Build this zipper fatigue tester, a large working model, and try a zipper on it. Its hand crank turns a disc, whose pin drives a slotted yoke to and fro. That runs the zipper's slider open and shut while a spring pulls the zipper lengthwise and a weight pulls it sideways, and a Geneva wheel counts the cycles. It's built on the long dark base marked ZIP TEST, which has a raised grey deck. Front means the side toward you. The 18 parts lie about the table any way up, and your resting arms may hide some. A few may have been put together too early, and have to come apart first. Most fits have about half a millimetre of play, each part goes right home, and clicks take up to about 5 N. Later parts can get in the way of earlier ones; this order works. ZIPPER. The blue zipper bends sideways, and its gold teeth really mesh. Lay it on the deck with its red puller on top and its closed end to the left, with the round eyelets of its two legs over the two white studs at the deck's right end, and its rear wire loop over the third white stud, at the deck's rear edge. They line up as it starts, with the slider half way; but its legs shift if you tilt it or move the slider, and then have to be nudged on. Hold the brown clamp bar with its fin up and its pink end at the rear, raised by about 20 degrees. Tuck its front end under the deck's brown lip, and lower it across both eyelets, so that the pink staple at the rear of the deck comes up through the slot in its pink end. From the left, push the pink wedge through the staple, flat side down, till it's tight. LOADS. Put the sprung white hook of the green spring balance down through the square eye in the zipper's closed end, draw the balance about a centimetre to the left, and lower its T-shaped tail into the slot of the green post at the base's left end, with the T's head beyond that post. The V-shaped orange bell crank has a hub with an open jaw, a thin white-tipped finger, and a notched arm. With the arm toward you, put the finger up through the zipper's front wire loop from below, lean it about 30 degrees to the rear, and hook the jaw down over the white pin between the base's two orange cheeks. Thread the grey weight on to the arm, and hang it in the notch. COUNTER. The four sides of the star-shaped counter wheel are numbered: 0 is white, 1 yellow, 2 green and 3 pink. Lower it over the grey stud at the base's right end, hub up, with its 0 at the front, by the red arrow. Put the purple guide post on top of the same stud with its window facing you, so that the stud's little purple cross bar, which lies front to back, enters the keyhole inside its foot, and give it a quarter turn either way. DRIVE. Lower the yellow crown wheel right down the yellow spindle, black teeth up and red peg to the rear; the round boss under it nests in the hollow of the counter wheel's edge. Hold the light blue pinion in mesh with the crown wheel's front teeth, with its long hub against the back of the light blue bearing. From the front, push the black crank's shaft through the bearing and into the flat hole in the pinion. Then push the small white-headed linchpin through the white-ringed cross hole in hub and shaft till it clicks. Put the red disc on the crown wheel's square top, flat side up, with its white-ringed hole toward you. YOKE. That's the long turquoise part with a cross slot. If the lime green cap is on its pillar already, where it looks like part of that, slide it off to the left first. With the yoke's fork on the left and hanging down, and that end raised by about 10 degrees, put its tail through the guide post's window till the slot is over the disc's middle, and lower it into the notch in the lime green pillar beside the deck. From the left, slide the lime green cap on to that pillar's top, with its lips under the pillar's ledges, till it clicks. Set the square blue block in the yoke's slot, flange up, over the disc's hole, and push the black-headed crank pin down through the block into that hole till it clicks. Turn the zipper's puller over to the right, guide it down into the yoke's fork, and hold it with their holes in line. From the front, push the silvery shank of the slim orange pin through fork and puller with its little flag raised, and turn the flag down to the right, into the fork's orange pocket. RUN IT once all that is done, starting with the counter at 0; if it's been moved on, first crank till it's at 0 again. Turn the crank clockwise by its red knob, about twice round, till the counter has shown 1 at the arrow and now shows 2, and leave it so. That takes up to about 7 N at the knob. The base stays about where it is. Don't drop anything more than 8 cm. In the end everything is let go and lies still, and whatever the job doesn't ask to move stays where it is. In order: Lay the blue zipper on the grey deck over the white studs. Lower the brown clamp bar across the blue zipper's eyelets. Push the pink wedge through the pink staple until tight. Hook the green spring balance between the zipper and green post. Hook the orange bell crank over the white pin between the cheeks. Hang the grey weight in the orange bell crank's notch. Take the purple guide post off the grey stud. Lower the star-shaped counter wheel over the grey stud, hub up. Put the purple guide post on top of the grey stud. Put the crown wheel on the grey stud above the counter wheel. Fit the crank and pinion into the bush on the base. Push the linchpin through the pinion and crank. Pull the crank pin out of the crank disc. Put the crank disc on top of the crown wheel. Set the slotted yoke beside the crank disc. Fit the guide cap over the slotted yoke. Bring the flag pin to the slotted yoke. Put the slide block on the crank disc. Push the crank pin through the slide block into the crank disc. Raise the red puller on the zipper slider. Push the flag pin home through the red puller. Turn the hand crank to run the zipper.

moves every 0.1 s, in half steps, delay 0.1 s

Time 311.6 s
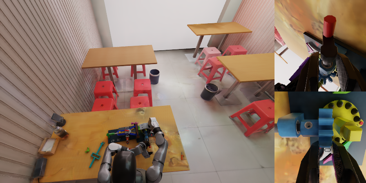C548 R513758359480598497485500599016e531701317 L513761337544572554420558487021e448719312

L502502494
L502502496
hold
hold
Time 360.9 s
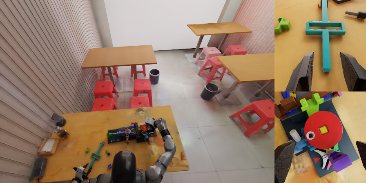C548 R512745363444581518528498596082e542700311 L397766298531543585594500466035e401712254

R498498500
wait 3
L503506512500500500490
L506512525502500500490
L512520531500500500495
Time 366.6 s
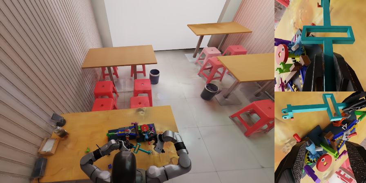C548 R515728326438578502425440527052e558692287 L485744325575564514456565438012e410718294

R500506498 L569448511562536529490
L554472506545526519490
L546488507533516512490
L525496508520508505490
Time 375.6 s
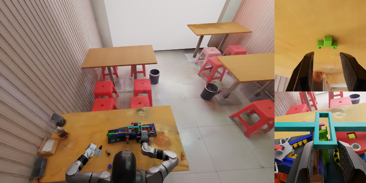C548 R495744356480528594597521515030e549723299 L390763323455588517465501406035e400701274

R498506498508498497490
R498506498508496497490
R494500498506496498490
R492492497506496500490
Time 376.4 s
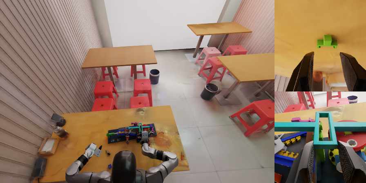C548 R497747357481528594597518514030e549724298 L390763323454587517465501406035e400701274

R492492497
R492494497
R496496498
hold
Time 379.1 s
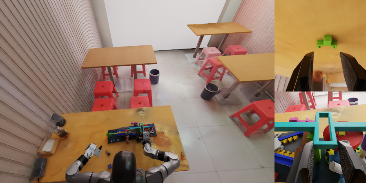C548 R500747356480526594597516516030e551722296 L390763323454587517465501406035e400701274

R514504503
R514504503500500496490
R516502505
R518502505
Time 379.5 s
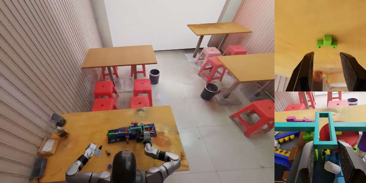C548 R501748356480527594598514517030e552721295 L390763323454587517465501406035e400701274

R516502503
R514500503
R516500505
R516502505
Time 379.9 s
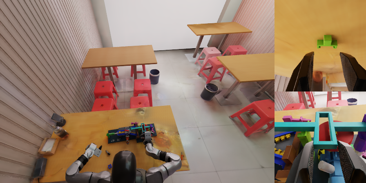C548 R503748357479527594598513518030e553720295 L390763323454587517465501406035e400701274

R516502505
R516500505
R516500503
R512502503502504498490
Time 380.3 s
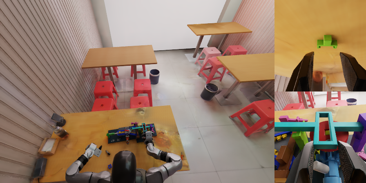C548 R505749357479527594598513517030e553720294 L390763323454587517465501406035e400701274

R506504502502502494490
R506504502503502492490
R502504502503500490490
R502504502503502490490
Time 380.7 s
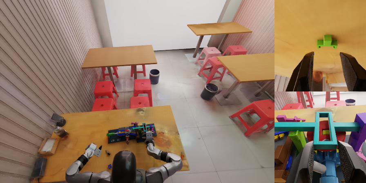C548 R506749357481527594598511517030e553720294 L390763323454587517465501406035e400701274

R502506502503502488490
R502506502503500488490
R502506500501500488490
R502506500501500488490
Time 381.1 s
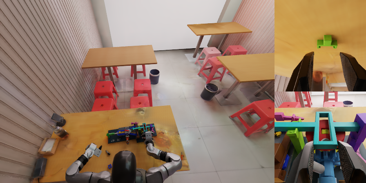C548 R506750358483527595598506517030e553720294 L390763323454587517465501406035e400701274

R500506500501500488490
R500504500503500492490
hold
hold
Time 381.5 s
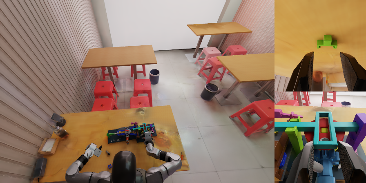C548 R506750358484527595599501516030e553720295 L390763323454587517465501406035e400701274

hold
hold
R500502500500500498514
R500502500500500498508
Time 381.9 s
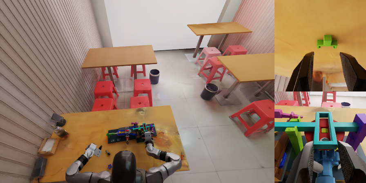C548 R506750358484526595599500516031e553720295 L390763323454587517465501406035e400701274

hold
hold
hold
hold
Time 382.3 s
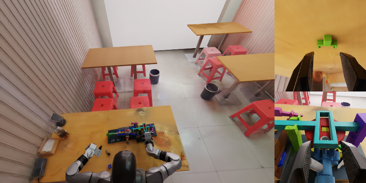C548 R506751358484527595599499517038e553720295 L390763323454587517465501406035e400701274

hold
R503496492
R503494484500500502500
R504490468
R505486458
R503484456
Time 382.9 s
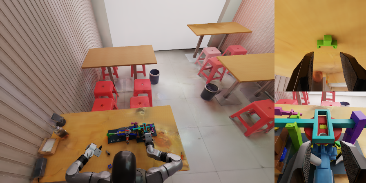C548 R508750354485527595599500516038e554719293 L390763323454587517465501406035e400701274

R501484458
R498490474
R497494488
R496498496
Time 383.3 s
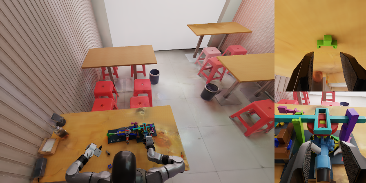C548 R509748349485526595599500516038e556717290 L390763323454587517465501406035e400701274

R498500496
hold
hold
hold
hold
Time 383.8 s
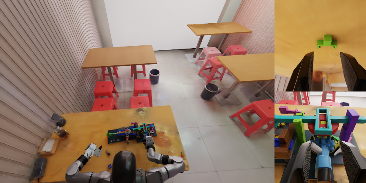C548 R508748348484526595599500516038e556717290 L390763323454587517465501406035e400701275

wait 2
L492514501500500500492
L484526503500500500492
L477536506500500500495
L477540508
L477536508
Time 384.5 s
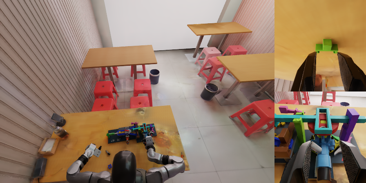C548 R508748348484526595599500516038e556717290 L387768323455588517466500406028e400703276

L477532506
L486518503
L492510501
hold
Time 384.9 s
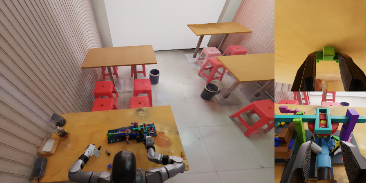C548 R508748348484526595599500516038e556717290 L384773324455588517466500406028e401707277

hold
L502502500500500500478
L502502500500500500478
L502500500500500500491
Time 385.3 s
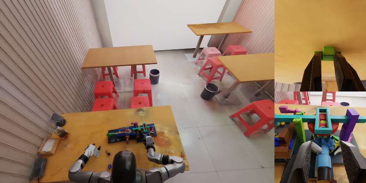C548 R508748348484526595599500516038e556717290 L384773324454587517466500406014e401707277

L500500500500502500493
L500500500500500500493
L500500500500500500493
L500494500
L500486500
L500470500
L500454502
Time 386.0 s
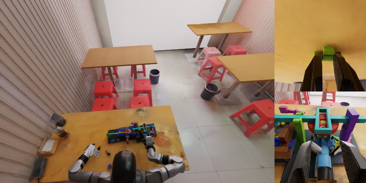C548 R508748348484526595599500516038e556717290 L384772324454587517466500406013e401706277

L502454502
L504462502
L504478502
L504488502
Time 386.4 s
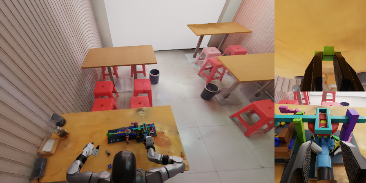C548 R508748348484526595599500516038e556717290 L383765324453587517466500406013e400703275

L502494502
L500494502
L498494502
L498494502
L500494502
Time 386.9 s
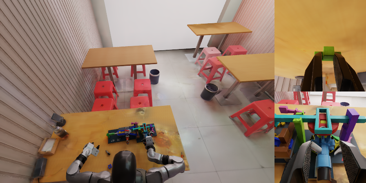C548 R508748348484526595599500516038e556717290 L384765324454587517466500406013e400702275

L500496502
hold
hold
hold
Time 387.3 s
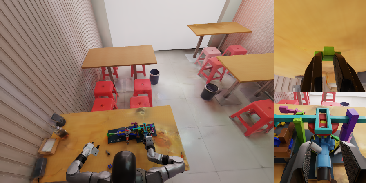C548 R508748348484526595599500516038e556717290 L384764324454587517466501406013e400701275

L508470503504500500490
L516438507506498498490
L540414533511492485490
L562408555516490471490
L585426576519488455490
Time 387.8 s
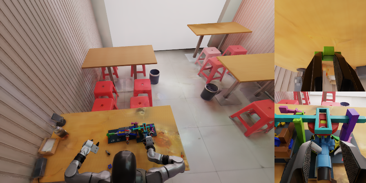C548 R508748348484526595599500516038e556717290 L388752328457588521469507405013e401698275

L598446585520484447490
L610466590518482441490
L610472588517480439490
L616478581513482437490
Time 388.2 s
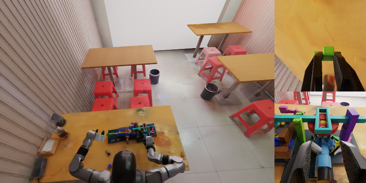C548 R508748348484526595599500516038e556717290 L406743344484594529481526405013e403701285

L621480575509484434490e535506565
L630482566505488432490e538502559
L634488558499490434490
L641492547493494433490
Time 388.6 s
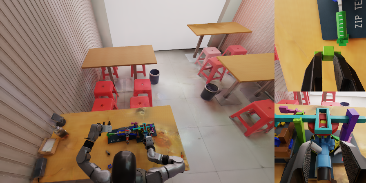C548 R508748348484526595599500516038e556717290 L429739357520592534502534406013e409704296

L643482543493494433490
L646476533491496433490
L649476523489500435490
L649480513485504437490
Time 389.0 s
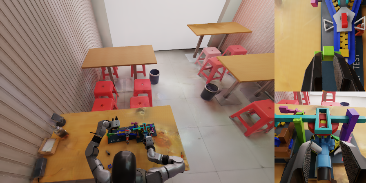C548 R508748348484526595599500516038e556717290 L455738364554579529517524404013e419709305

L650482505482506439490
L637498496480508446490
L625510491481508454490
L589518495488506471490
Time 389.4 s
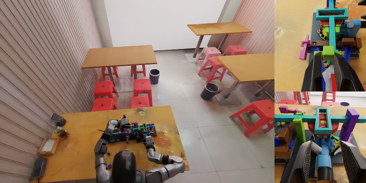C548 R508748348484526595599500516038e556717290 L480738364579559518518505402013e430714311

L558520498495504484490
L528512500501502492490
L518502497
L514496497
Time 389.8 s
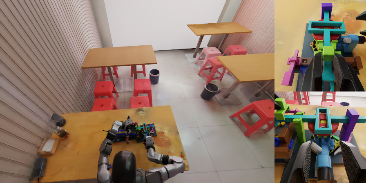C548 R508748348484526595599500516038e556717290 L488742364585551515518499402013e437717312

L514494497
L514494495
L514494495
L512494495
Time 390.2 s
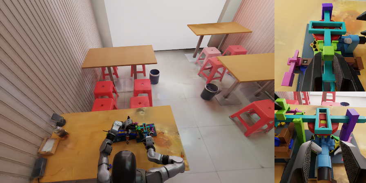C548 R508748348484526595599500516038e556717290 L489742364585550515518499402013e437717312

L506496498
L504496498
L502498498
L502498498
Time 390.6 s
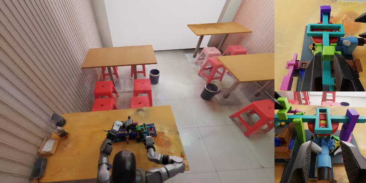C548 R508748348484526595599500516038e556717290 L490741363585550514517500401013e437717312

hold
hold
hold
hold
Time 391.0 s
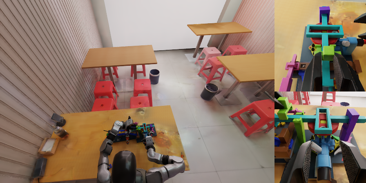C548 R508748348484526595599500516038e556717290 L490741363585550514516500401013e437717312

L498504502
L500508502
L500510502
L502512500500502498490
L502514500
L500514500
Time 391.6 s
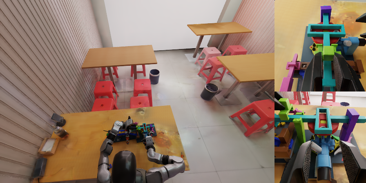C548 R508748348484526595599500516038e556717290 L490742364586549515517500401013e438717312

L500510498
L500508498
L500508498
L500506498
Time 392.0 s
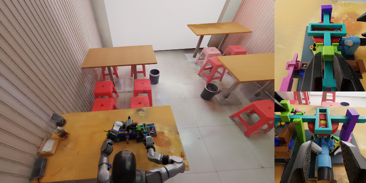C548 R508748348484526595599500516038e556717290 L490743364586549515517500401013e438718312

L502508498
L502508498
L502508498
L502508498
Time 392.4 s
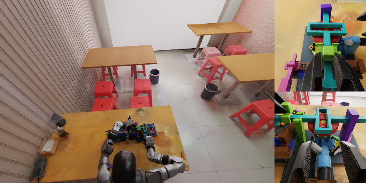C548 R508748348484526595599500516038e556717290 L491743364586549514517500401013e439718312

L504506500
L508504501
L506504502
L508500503
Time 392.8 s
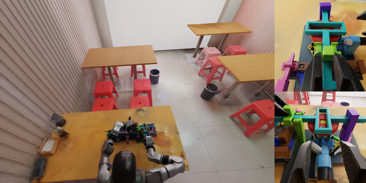C548 R508748348484526595599500516038e556717290 L492745363586549514516499401013e439718312

L506498502
hold
hold
hold
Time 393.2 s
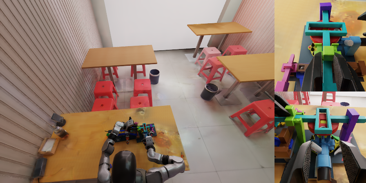C548 R508748348484526595599500516038e556717290 L492745364586549514516499401013e440718312

L504498500
L508498501
L512500501
L512500501
L510500503
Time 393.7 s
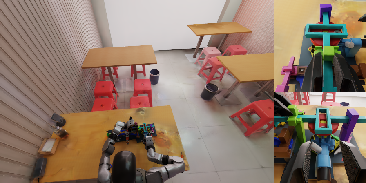C548 R508748348484526595599500516038e556717290 L493745364586549514517500401013e441718312

L512500501
L512498499502502498490
L512496497
L510494497502504496490
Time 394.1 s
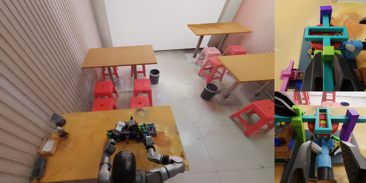C548 R508748348484526595599500516038e556717290 L495745364586549514517500401013e443717313

L517490493502506496490
L519486493502506494490
L519488493502506494490
L519488493502506494490
